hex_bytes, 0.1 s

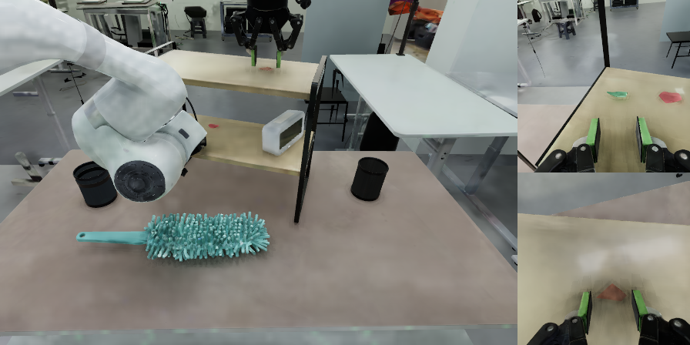R 20 173 636, 4 97 25, 99 0 -14, 48. L -188 356 641, -8 28 96, 100 0 8, 43. Camera 674, 1 60 80, 100 -2 0

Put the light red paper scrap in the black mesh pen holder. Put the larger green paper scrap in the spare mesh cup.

7FE80280B8008008006FF83680988E80582180683B
